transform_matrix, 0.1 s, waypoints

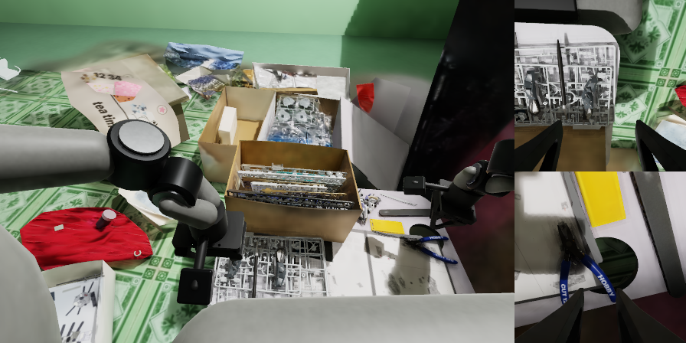R 401 -378 79, 1 3 -100, 90 -43 0, 26. L 275 134 183, 0 1 -100, 8 100 1, 60. Base. Camera 66 61 615, 69 -1 -72, -2 -100 -1
right matrix: 0.428 0.904 0.012 0.401 0.903 -0.428 0.031 -0.378 0.033 -0.002 -0.999 0.079; gripper: 0.026
left matrix: -0.997 0.080 -0.005 0.275 0.080 0.997 0.008 0.134 0.005 0.007 -1.000 0.183; gripper: 0.060
base: 0.000 0.000 0.000

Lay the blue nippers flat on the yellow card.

right matrix: 0.559 0.829 0.012 0.368 0.829 -0.560 0.014 -0.382 0.019 0.002 -1.000 0.083; gripper: 0.025
left matrix: -0.996 0.087 0.002 0.276 0.087 0.996 0.009 0.134 -0.001 0.009 -1.000 0.183
base: 0.000 0.000 0.001
